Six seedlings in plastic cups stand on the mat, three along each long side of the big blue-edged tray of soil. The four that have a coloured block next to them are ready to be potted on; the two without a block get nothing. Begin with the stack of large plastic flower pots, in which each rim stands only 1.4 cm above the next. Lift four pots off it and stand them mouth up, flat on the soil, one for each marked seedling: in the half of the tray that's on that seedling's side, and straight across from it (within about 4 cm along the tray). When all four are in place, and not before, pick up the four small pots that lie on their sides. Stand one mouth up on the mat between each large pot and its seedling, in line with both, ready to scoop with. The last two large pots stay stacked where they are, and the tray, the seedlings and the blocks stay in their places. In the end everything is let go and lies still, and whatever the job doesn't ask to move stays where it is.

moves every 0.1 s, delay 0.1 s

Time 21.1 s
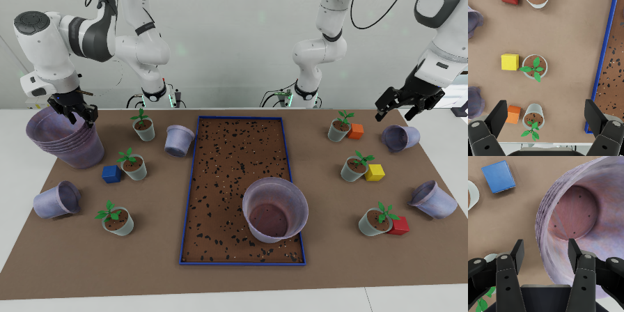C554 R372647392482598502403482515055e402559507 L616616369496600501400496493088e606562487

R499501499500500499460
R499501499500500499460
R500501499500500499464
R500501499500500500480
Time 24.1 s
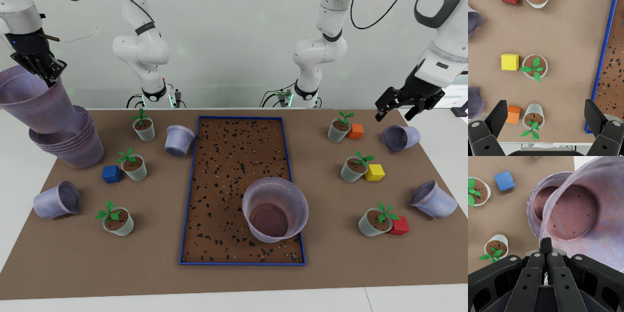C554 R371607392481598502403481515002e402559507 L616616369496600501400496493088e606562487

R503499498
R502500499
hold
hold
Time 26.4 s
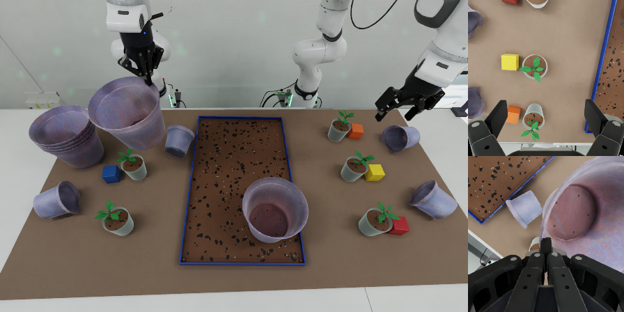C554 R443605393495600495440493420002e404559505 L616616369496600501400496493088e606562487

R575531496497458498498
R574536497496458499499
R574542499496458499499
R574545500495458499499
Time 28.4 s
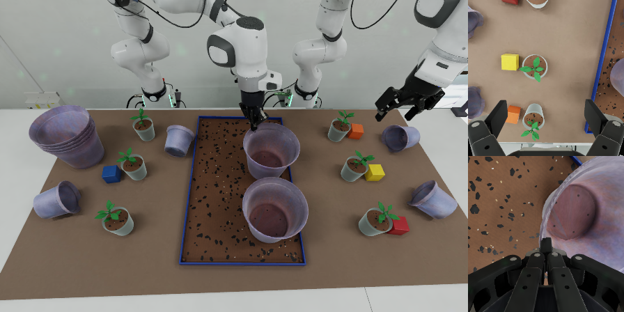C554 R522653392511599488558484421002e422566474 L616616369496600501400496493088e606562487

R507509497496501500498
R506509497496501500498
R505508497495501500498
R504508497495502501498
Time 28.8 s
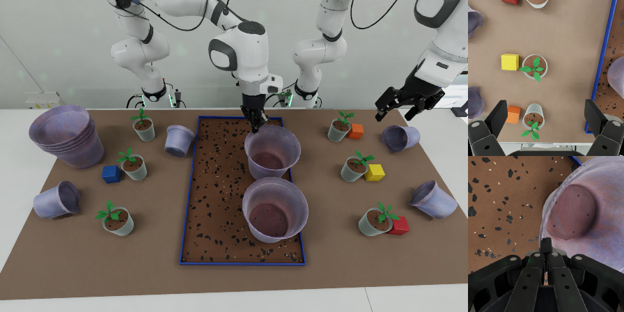C554 R523655392511599488559484421002e423567473 L616616369496600501400496493088e606562487

R503508498496502501498
R503508499496501501498
R503507499496501501498
R502507499496501500498
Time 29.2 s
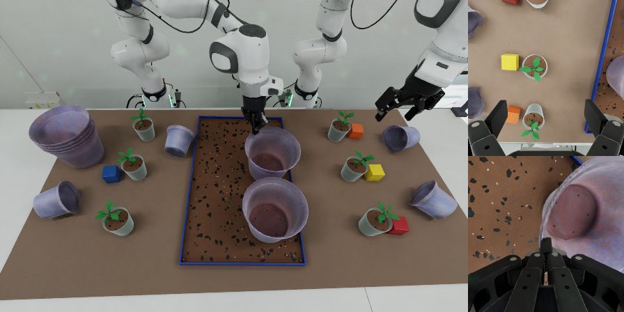C554 R523657392511599488558484420002e423567472 L616616369496600501400496493088e606562487

R502505499495501500498
R502504499495501500498
R501504499496501501498
R500504500496501501498
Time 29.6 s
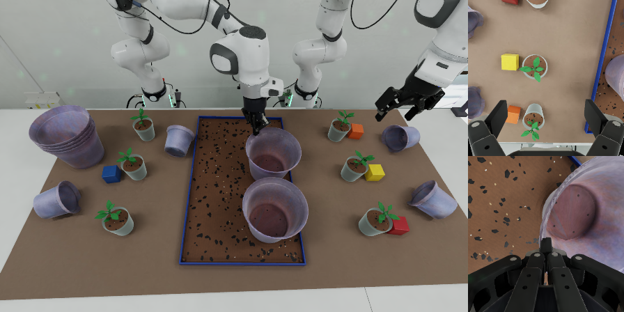C554 R524657391512599488558483421002e424567472 L616616369496600501400496493088e606562487

R500503500496501501498
R500503501496501501498
R499502501
R498501501
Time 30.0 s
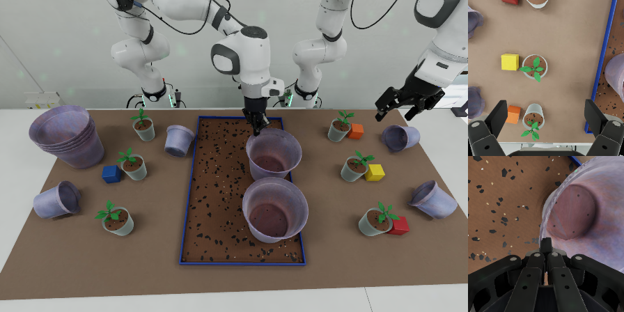C554 R524658391511598485558481421002e424568472 L616616369496600501400496493088e606562487

R496500500
R496499499
R496499500
R496499500
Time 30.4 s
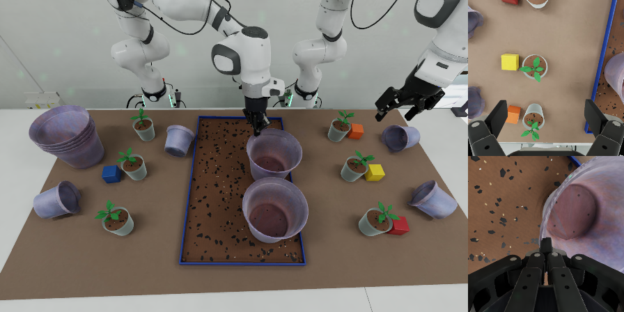C554 R525658391511598484558481421002e424568472 L616616369496600501400496493088e606562487

R497499501
R497499501
R497499501500500500540
R497499501500500500540
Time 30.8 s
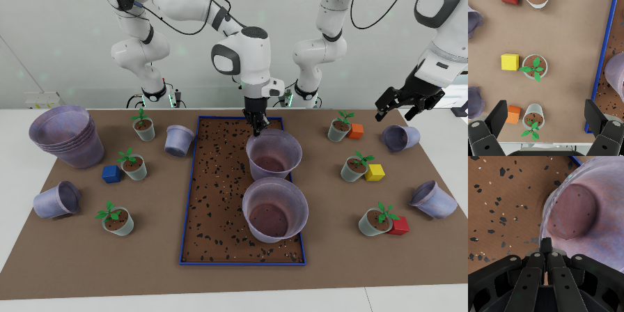C554 R524659391511598484558481421002e424568472 L616616369496600501400496493088e606562487

R497489503500500500540
R498478504500500500538
R491466506501501500525
R484457508502502500513
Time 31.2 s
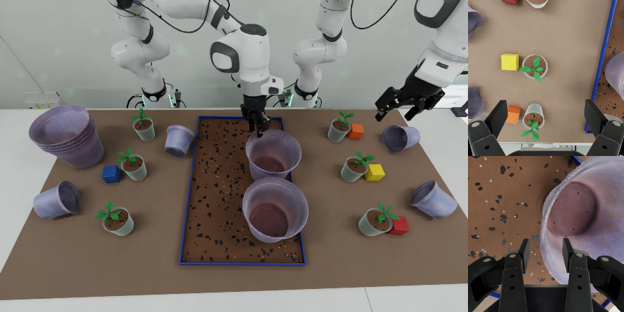C554 R523656391510598483557480421048e423566474 L616616369496600501400496493088e606562487

R466461507504508499500
R452468506505514498500
R433482505507522497500
R421493505507528497500
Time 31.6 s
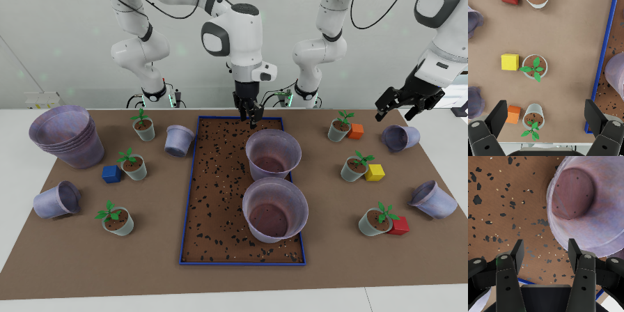C554 R513645391508598482550481416055e418563481 L616616369496600501400496493088e606562487

R413499507508534497500
R410500509508538498500
R413499510507540498500
R417499510507541497500
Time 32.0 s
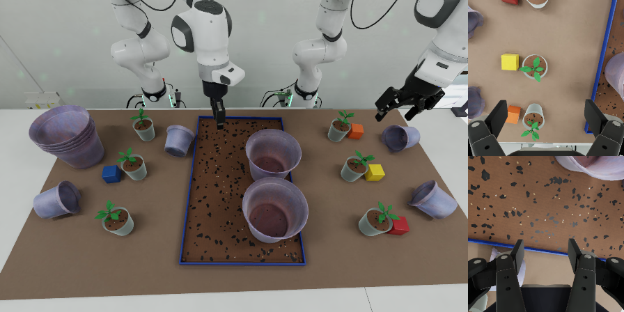C554 R490644390504599485523484404055e411560491 L616616369496600501400496493088e606562487

R422499510506542497500
R424499509505542497500
R427499508505542498500
R429499507504541498500
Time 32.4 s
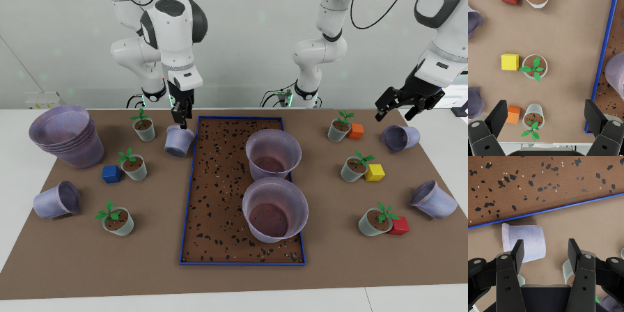C554 R462644390498599489479488403055e405559501 L616616369496600501400496493088e606562487

R430498506503541499500
R430498505503542499500
R429497504502542500500
R427497503501542502500
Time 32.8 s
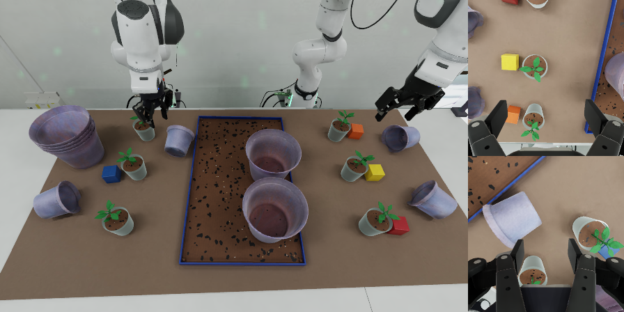C554 R435644392494600494435491424055e403559508 L616616369496600501400496493088e606562487

R424496502500541503500
R421495501499541504500
R422493501499539504500
R423492501499537504500
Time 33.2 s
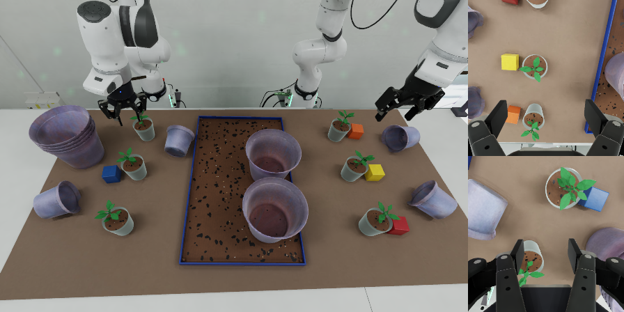C554 R414644392490599497411490455055e403560511 L616616369496600501400496493088e606562487

R429492500499532504500
R435491499499528504500
R446492498499523503500
R455493497499518503500
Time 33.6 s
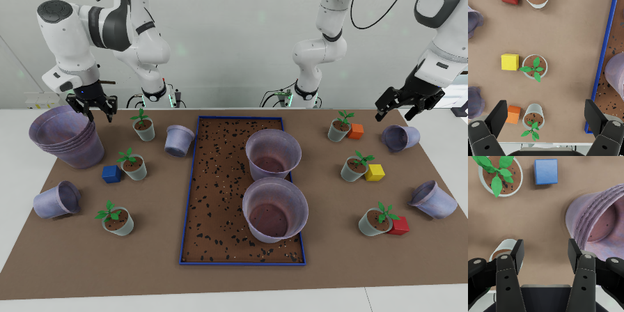C554 R387643393485599500401485493055e403560511 L616616369496600501400496493088e606562487

R466496495500514502500
R473499493500511502500
R480503491500508502500
R484507489500506502500
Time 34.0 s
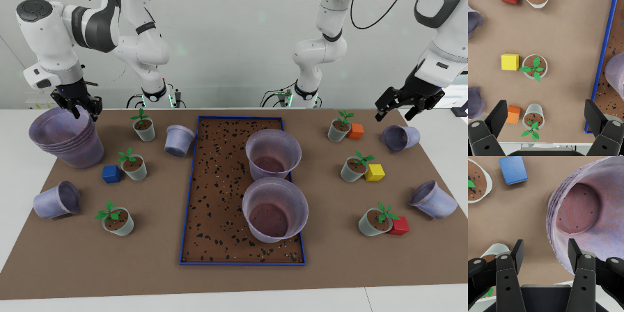C554 R376643394484599501402484509055e404560511 L616616369496600501400496493088e606562487

R488511488500505501500
R491514488501504501500
R493514489
R495513489
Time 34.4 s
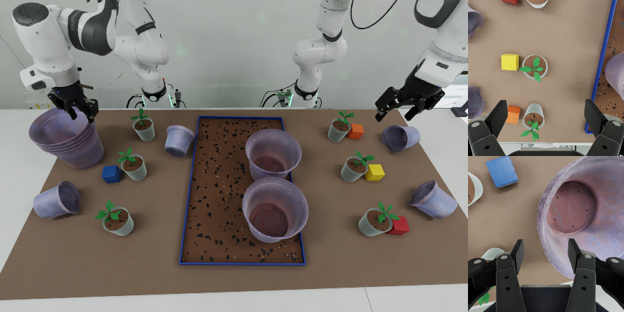C554 R373645394483599502402483514055e403560510 L616616369496600501400496493088e606562487

R496512489
R497511489
R497509489
R497509489
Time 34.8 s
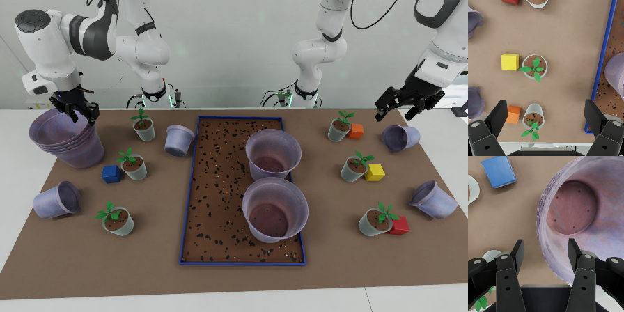C554 R372648394483599503403483515055e403560509 L616616369496600501400496493088e606562487

R497508490
R497508490
R497507490
R498507489
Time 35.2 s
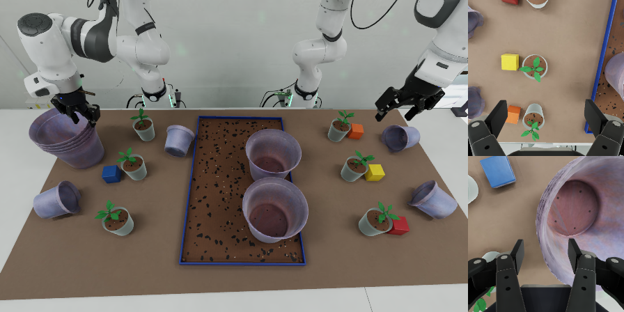C554 R372650394483599503403483515055e403559508 L616616369496600501400496493088e606562487

R498505489
R498504489
R497503489
R497503489
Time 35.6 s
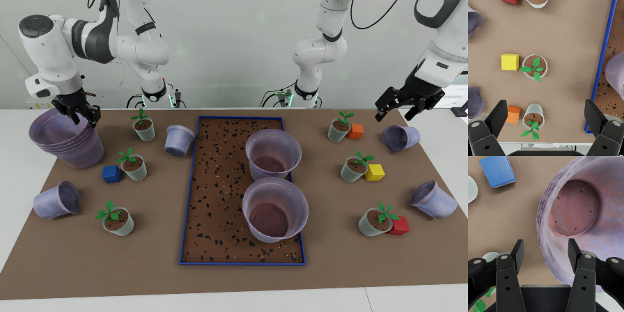C554 R372650394483599503403483515055e403559508 L616616369496600501400496493088e606562487

R497503489
R498502490
R499500492
R500498493
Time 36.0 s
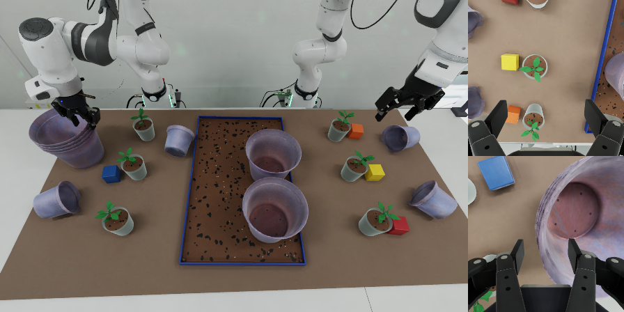C554 R371652393483598503403483515055e403559507 L616616369496600501400496493088e606562487

R500497495
R500497498
R500498501
R500498503
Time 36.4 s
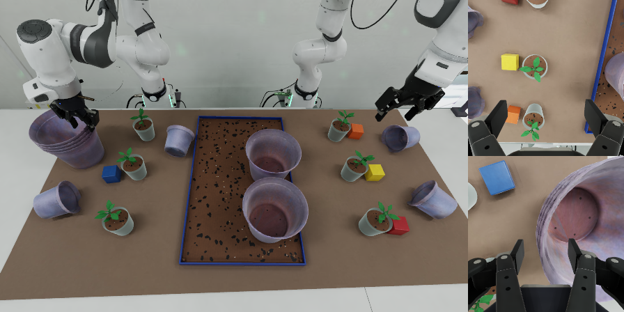C554 R371651391482598502403482515055e403559504 L616616369496600501400496493088e606562487

R501499504
R501499504
R501499503
R501499502
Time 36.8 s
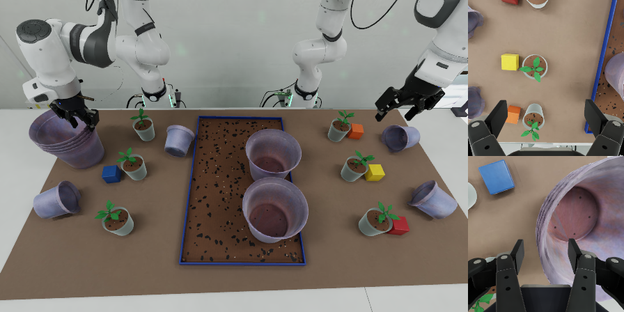C554 R371651391482598503403482515055e403559504 L616616369496600501400496493088e606562487

R501499502
R501499502
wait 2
R501498502499500500460
R502498502499500500460
R502498502499500500460
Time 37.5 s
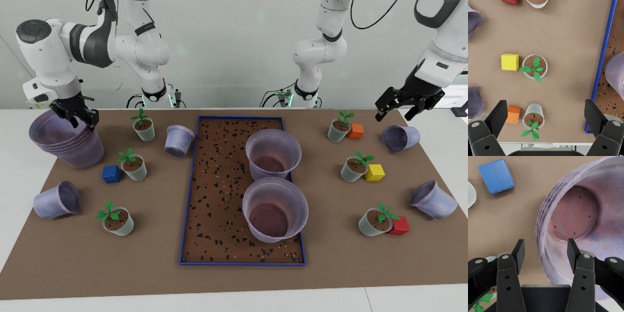C554 R371651391483598503403482515045e403559504 L616616369496600501400496493088e606562487

R502498502499500500464
R501499503499500500480
R501500503500500500488
R501502503
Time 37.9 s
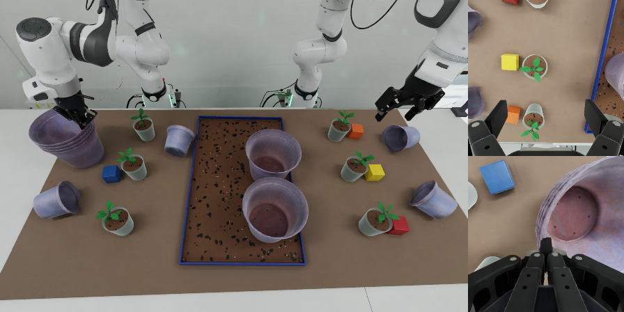C554 R371651391482598503403482515003e403559505 L616616369496600501400496493088e606562487

R501502502
R501500502
R501498502
R501494502
R501489501
R501481500
R501474499
